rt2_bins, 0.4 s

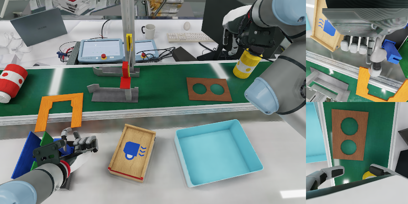R 719 -317 401, 0 0 -100, 100 3 0, 43, tips -27 89 210, -26 151 213, -33 93 138, -54 91 136, -77 93 132. L 477 275 185, 94 33 -5, 4 -25 -97, 21, tips 4 109 195, 7 149 198, 21 107 130, 41 110 127, 63 116 119. Camera 182 11 825, 56 -6 -83, -4 -100 5

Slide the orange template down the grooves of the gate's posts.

0 128 128 128 128 128 128 139 128 128 128 128 128 128 128 128 128 128 128 128 128 128 128 127 124 126 151 123 109 187 128 128 128 128 128 128 128 128 128 128 128 128 128 128 128
